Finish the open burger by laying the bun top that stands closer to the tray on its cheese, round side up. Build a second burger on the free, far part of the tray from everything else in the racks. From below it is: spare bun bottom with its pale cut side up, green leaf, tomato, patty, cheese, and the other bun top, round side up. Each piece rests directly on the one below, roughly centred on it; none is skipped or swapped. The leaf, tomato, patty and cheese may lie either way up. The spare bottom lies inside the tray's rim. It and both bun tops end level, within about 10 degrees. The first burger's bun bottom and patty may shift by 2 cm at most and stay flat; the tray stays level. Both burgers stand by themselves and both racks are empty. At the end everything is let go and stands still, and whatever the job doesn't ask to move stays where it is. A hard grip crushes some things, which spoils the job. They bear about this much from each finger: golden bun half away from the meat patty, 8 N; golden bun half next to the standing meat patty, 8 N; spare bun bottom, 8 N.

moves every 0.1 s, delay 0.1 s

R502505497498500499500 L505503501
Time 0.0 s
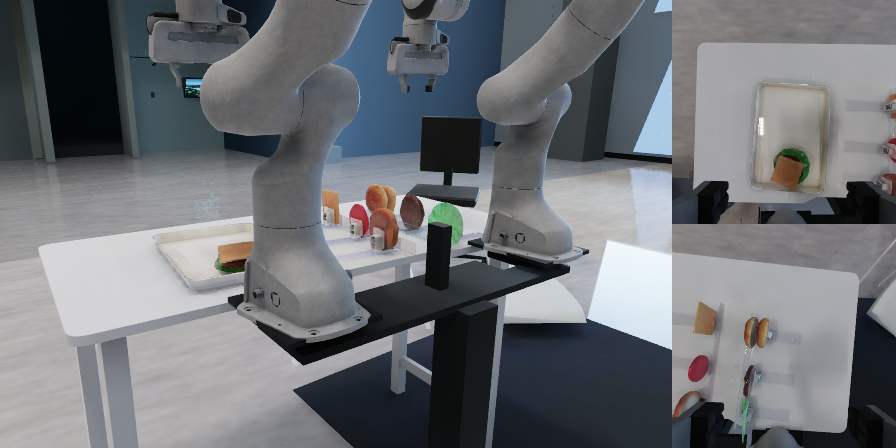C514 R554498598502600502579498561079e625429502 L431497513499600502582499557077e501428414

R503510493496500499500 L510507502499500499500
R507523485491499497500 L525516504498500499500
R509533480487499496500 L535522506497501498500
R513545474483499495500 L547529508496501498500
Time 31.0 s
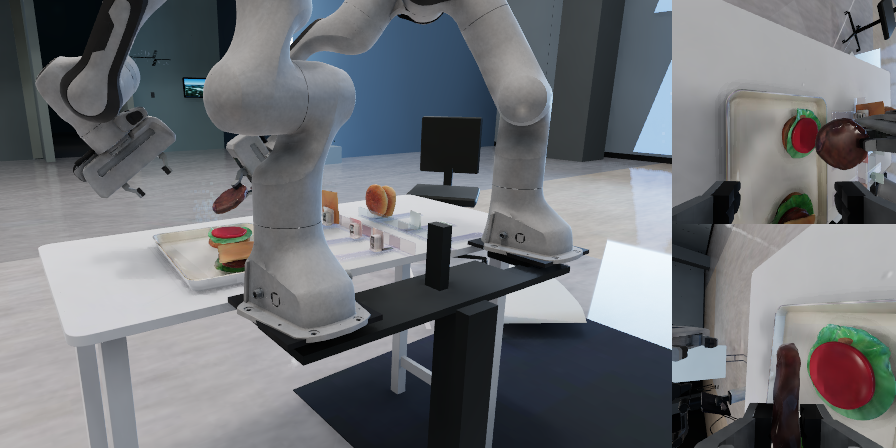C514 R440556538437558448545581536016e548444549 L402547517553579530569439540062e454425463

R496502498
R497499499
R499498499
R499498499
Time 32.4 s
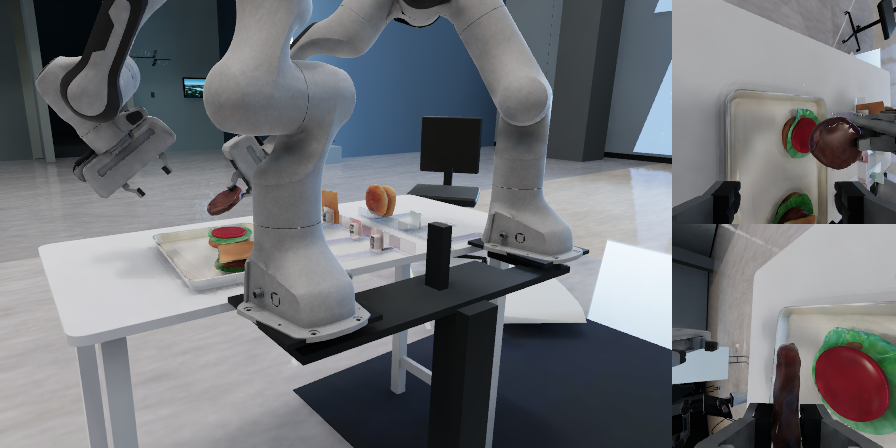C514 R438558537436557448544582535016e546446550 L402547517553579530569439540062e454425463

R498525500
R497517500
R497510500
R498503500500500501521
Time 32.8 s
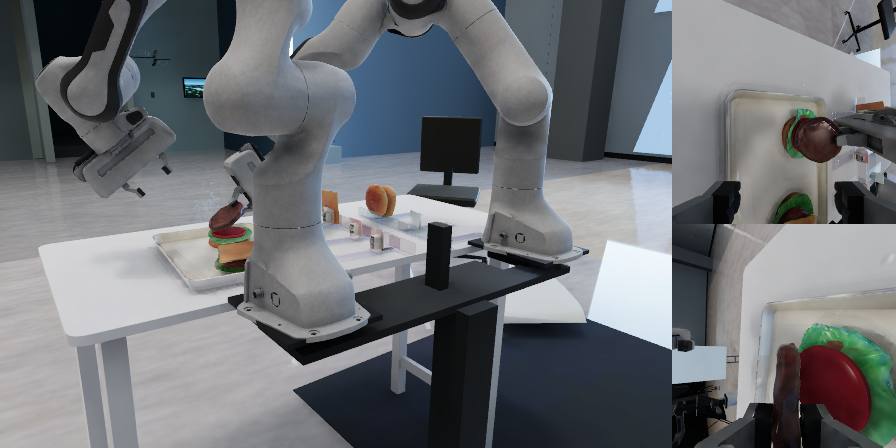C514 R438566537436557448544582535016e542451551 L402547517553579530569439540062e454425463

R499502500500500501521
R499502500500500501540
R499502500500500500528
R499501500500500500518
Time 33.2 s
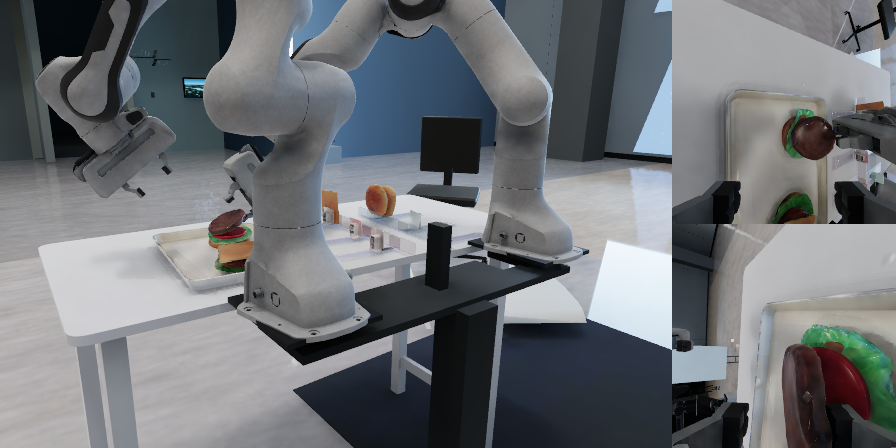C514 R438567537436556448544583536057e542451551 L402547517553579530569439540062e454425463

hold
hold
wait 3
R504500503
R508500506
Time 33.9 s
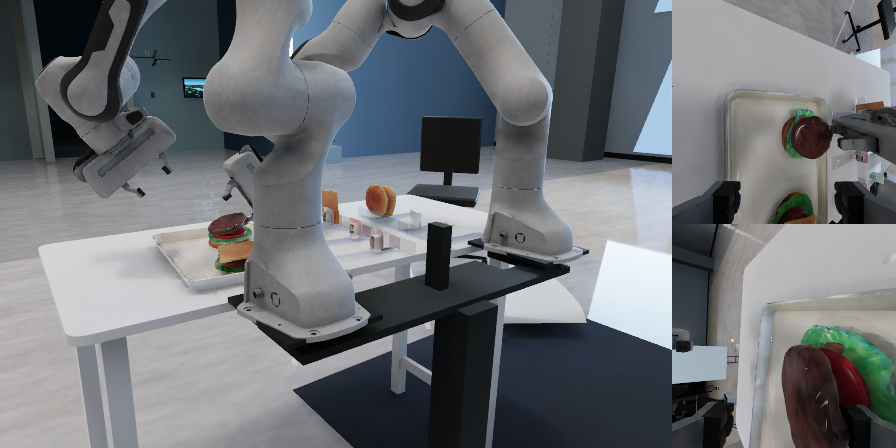C514 R437567537436556448544583536066e542451551 L402547517553579530569439540062e454425463

R514496510
R516491512
R517480512
R517473511
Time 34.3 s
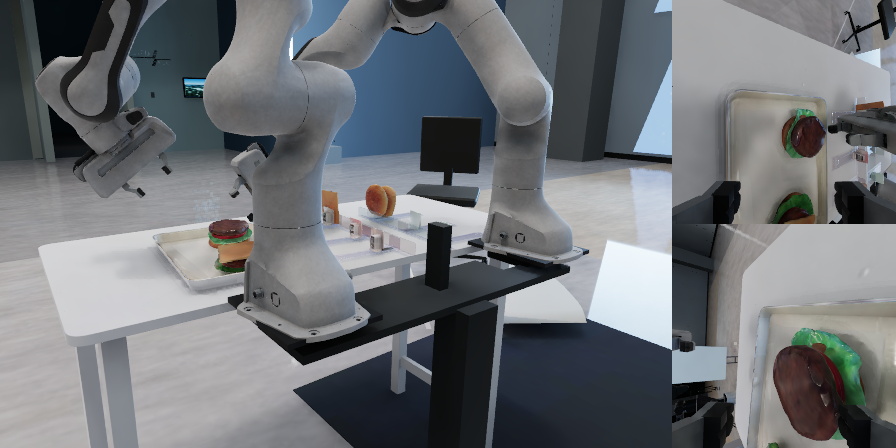C514 R442565542436557448544582536066e545448552 L402547517553579530569439540062e454425463

R527466517502500495500
R537465523504500491500
R547465529506500487500 L505501504499500501500
R550465530507500486500 L511502508
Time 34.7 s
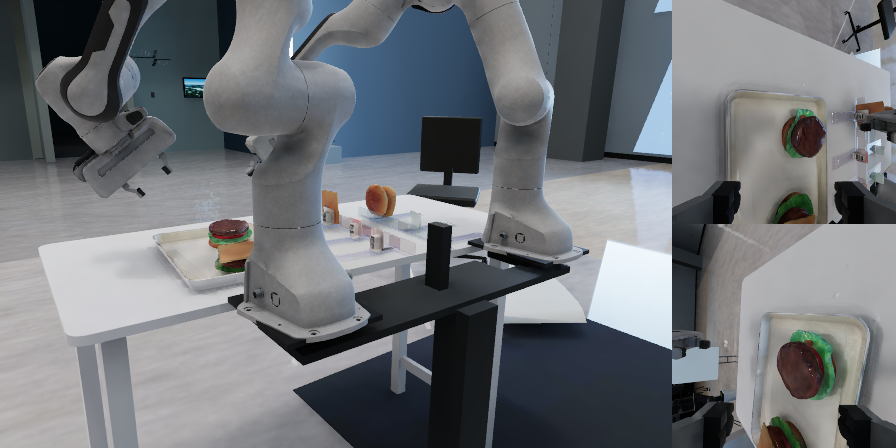C514 R453552550440564451550577539066e557437549 L402547517553580529569439540062e455425463

R555474533507500485500 L525503519497500505500
R556480535507501486500 L535504527495499507500
R559488537507501486500 L548504536494499509500
R558490537507500486500 L552504538494499509500
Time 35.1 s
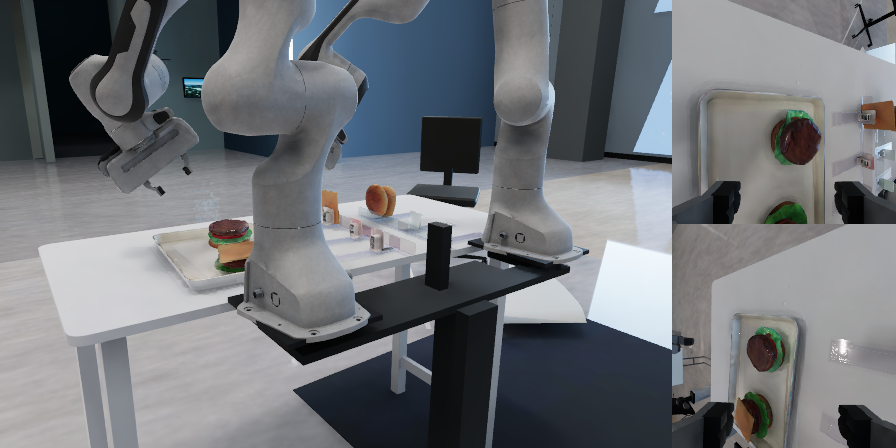C514 R475542565454579460565561546066e575426544 L413548525548584525573446543062e460424462

R558493535506500486500 L552504538494499509500
R558495536506501486500 L552504538493499509500
R558498537507501486500 L551503538493499508500
R558499536507500486500 L550503538494499508500
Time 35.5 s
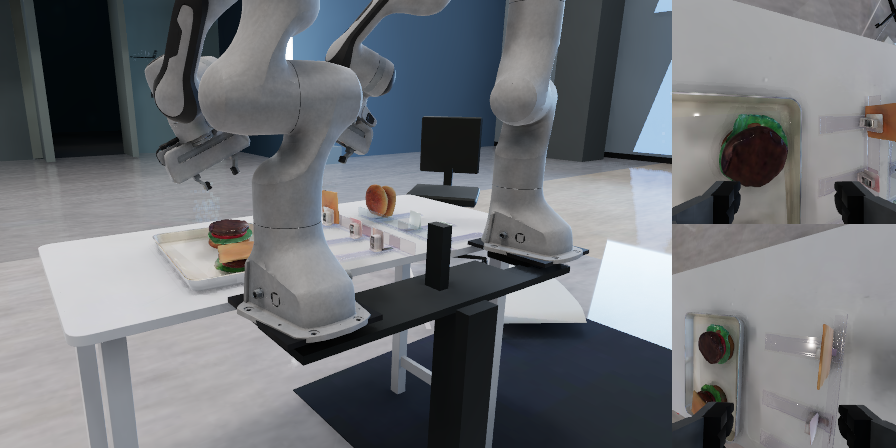C514 R498540580470590469575542551066e588422541 L435550541537592517579460547062e468422463

R558501536507500486465 L550503538494499508500
R558501537507501487465 L550504539494500508500
R557502537507501487481 L550504540494500508467
R557503536506500487500 L549503541494499508467
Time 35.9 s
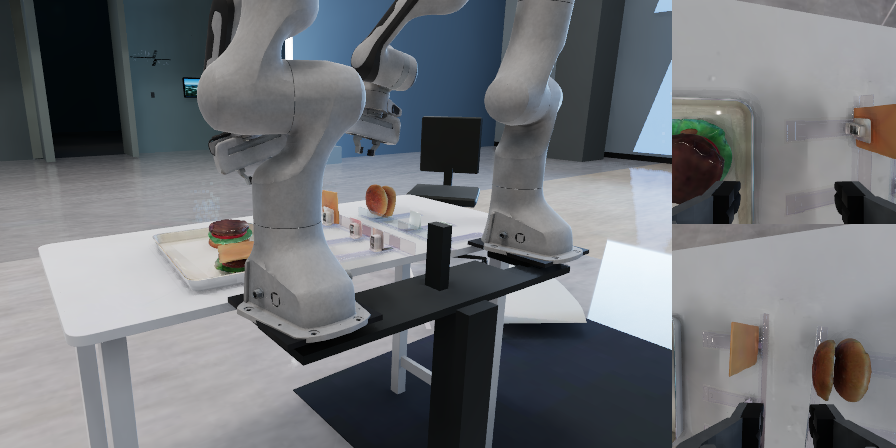C514 R521540596488597479582522553026e595421540 L457550556526596509582473550055e473424469

R556506535506500487507 L550504540494499508481
R553507533506501488500 L551505541494499508500
R540508524505501491500 L548508538494499507507
R527508517503500494500 L545509537494500507500
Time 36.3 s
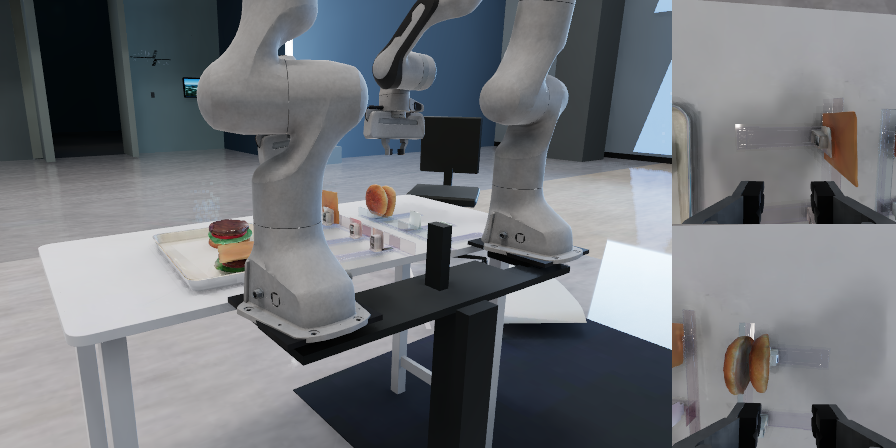C514 R543542611505599487584503554032e598421541 L479552572515599501584487552029e476428480

R514508509502500497500 L533509528496500505500
R510507506501500498500 L524509521497499504500
R505504502 L510508511
R502502500 L506507508
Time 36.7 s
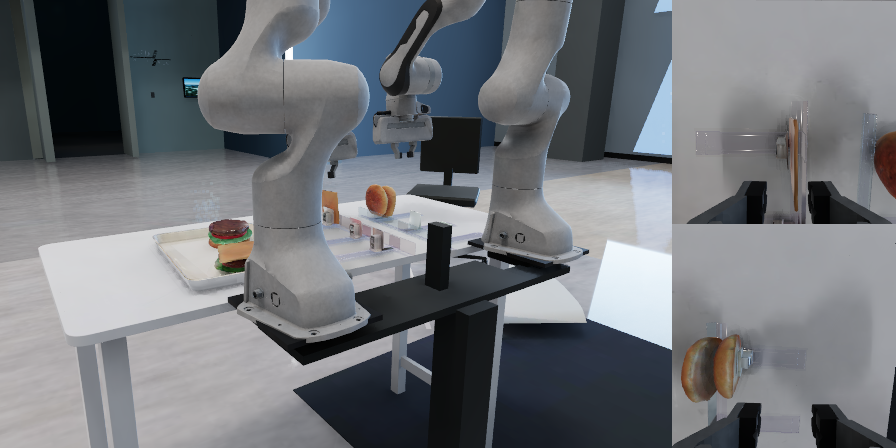C514 R549545615509599490584498554032e597421543 L492555582508600496585495553027e479433490

L503503504
L501501502
L501501501
hold
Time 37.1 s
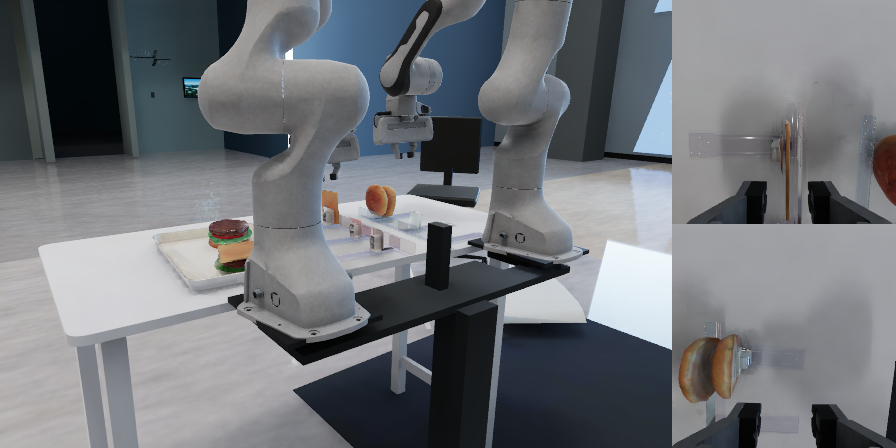C514 R549545615509599490584498554032e597421543 L493557583508600496585496553027e480435492

L501506500
L501511500
L502522500500501500500
L504528500
L503525500
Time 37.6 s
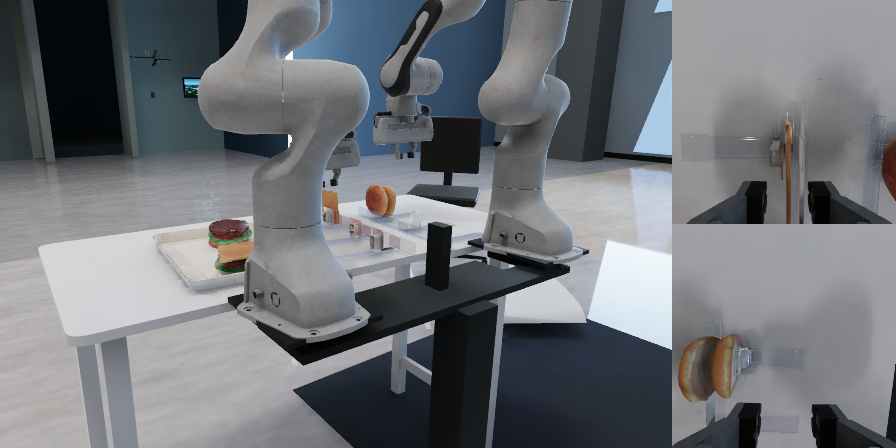C514 R549545615509599490584498554032e597421543 L494562583508600495585496553027e480436495

L502517501
L500507501500500501483
L501505501500500501483
L501504501500500500490
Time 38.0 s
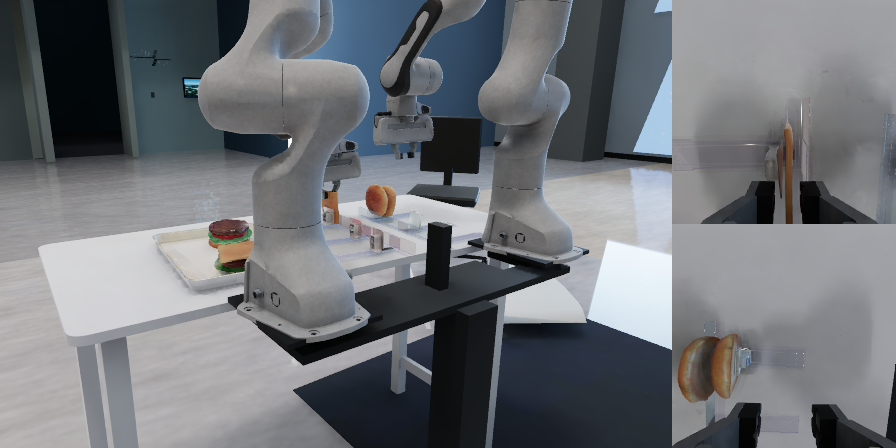C514 R550545615509599490584498554032e597421543 L495568583507600495585496552010e480439498

L500502501
hold
hold
hold
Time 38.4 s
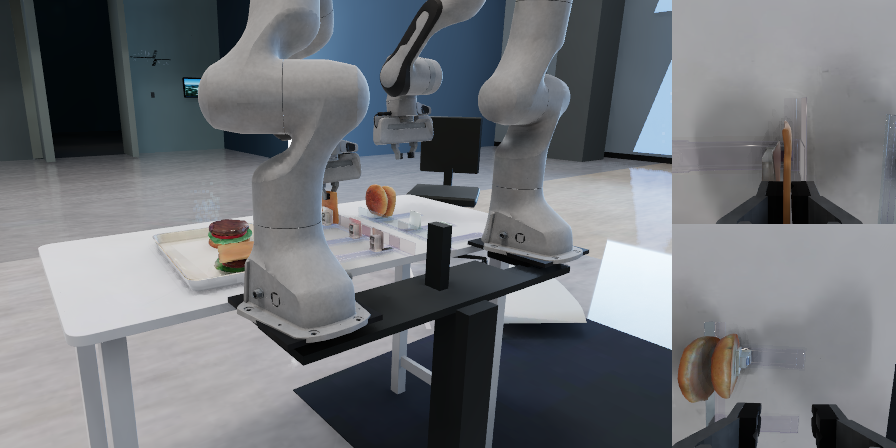C514 R550545615509599490584498554032e597421543 L495569583507600495585497552005e480440498

hold
L500494500
L500488500
L500471499
L500458498
L496454494501500499500
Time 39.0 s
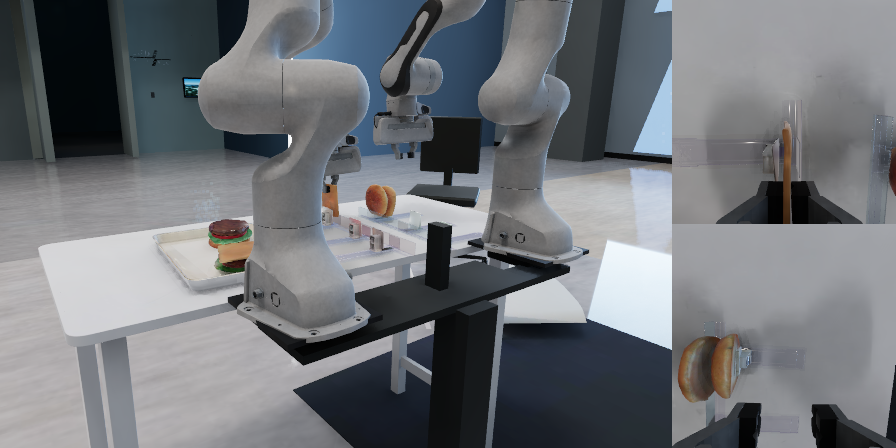C514 R550545615509599490584498554032e597421543 L495562583507600495585496552005e480437495

L491460491502500497500
R495502497 L476480479506500491500
R490504493 L466493471509500485500
R477510484 L454502462512499482500
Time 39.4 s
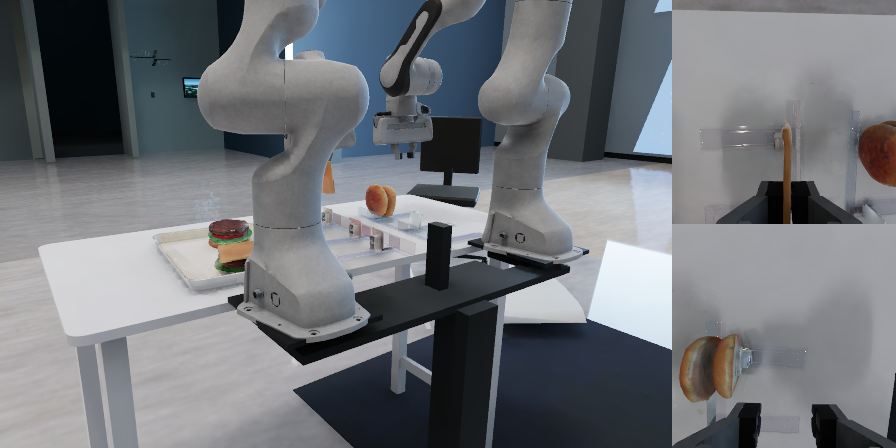C514 R549545615509599490584498554032e597421543 L491548581513599499585490552005e479430484

R467514477 L455502462513500482500
R476510484 L475499478509500489500
R475510483 L474499477508500489500
R469512480 L467499471510500486500
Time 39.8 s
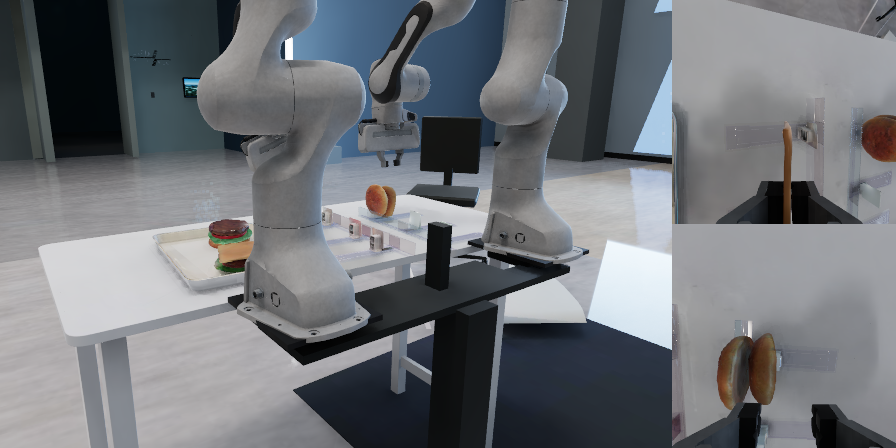C514 R538550607509599490584498554032e592422545 L473549566536592515579462549005e473425473

R463515475 L449500458513500482500
R471513481 L447500456513500482500
R489505496 L455500464512500483500
R492502496 L454502465511500484500
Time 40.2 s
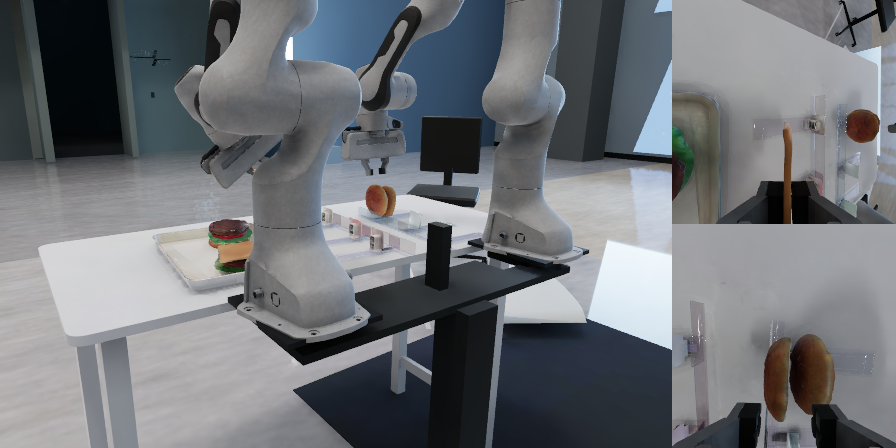C514 R527555599509599490584498554032e586423547 L454549551556577530566437540005e468423467

R494501497 L455505464510500485500
R497501499 L458505467510501486500
L470506477507501490500
L479506484504501493500
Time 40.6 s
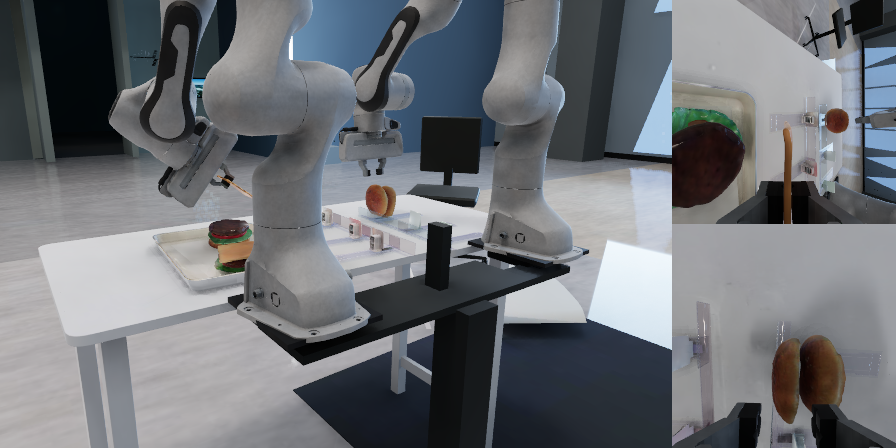C514 R525555597509599490584498554032e586423547 L435550537570559541551419530005e457426468

L490504493502501497500
L494503495
L497501496
L499501498
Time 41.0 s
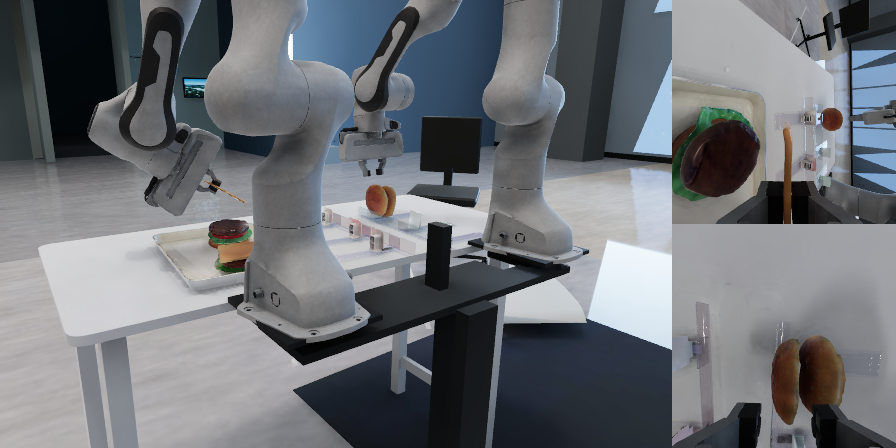C514 R525555598509599490584498554032e585423548 L431552533572555542548416527005e452428469

hold
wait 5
R501505500 L500505500
R501511499500501500500 L500510501
R502521498 L500519501
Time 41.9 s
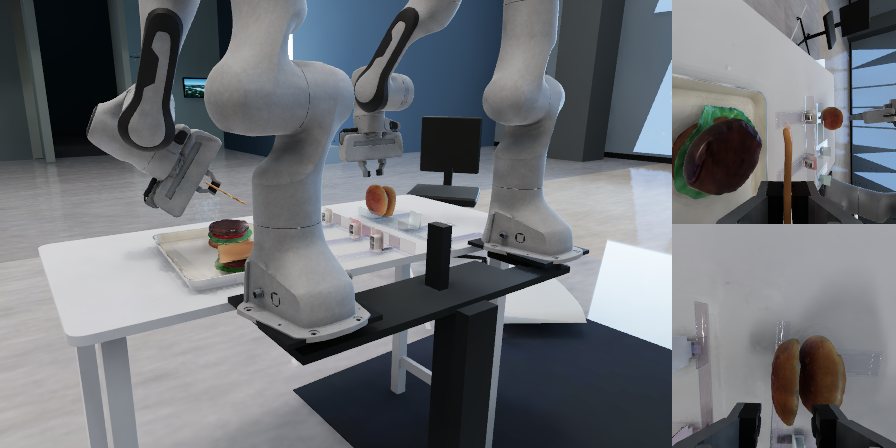C514 R525556598509599489584498554032e584424549 L431553533573555542547416527005e451429470

R502527497500501500500 L500524501
R502523498 L501521501
R501516499 L500515502
R500507500 L499507502
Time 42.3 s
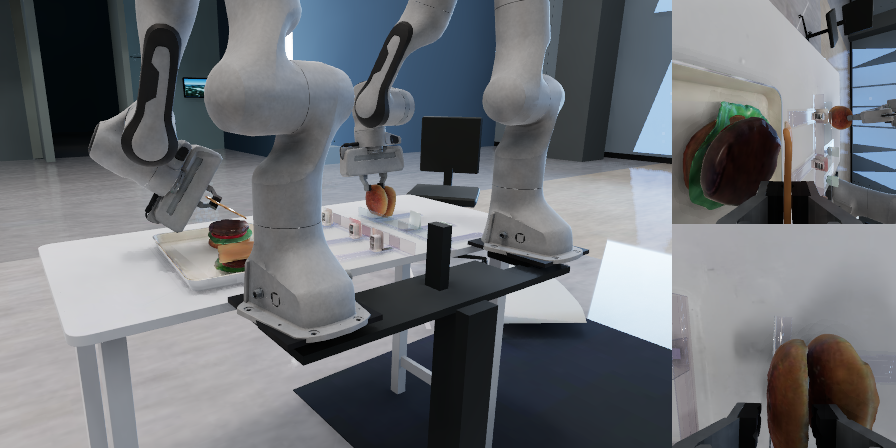C514 R526565597510599489585498553032e579426553 L431561533573554541547416527005e447432474

R501505499 L500505501
R501503499501500500486 L501503501500499500523
R501501499501500500486 L501502501500499500523
R500500500 L502501502500500500540
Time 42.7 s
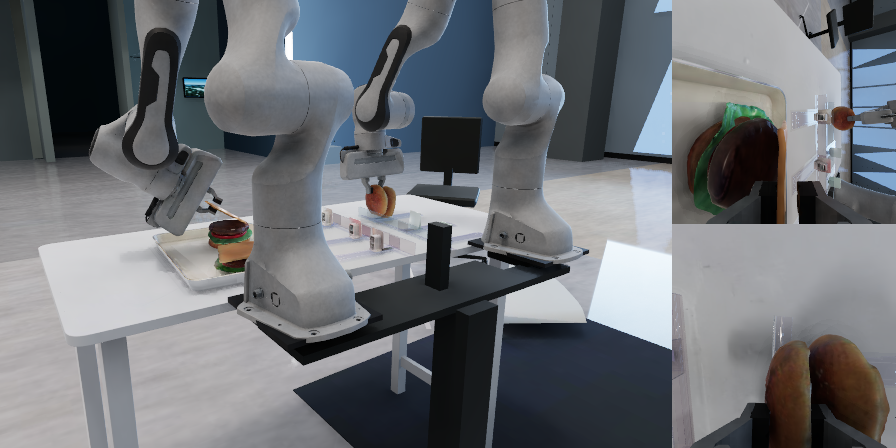C514 R526567597510599490585497553018e578427554 L431563533573554542547416527021e445434476

L503501502500500500530
L504501503500500500521
L504501503
L500501501
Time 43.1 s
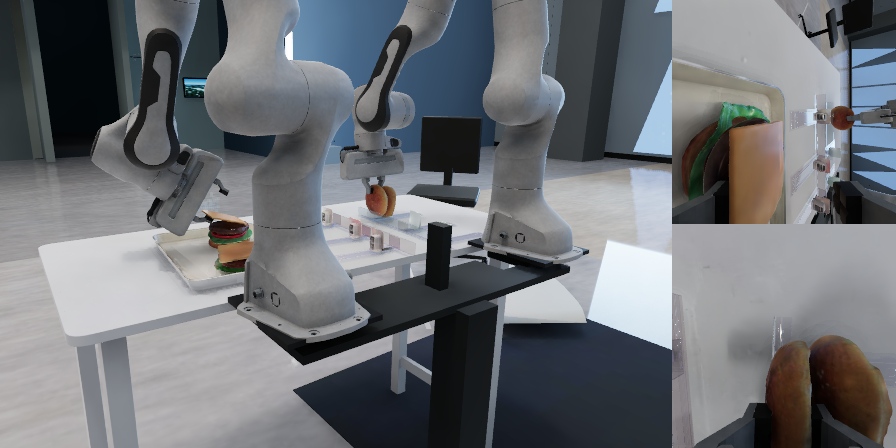C514 R526567597510599490585497553017e578427554 L431564533573554541547416527060e445434476

L496501498
L491499495
L488498493
L487492493
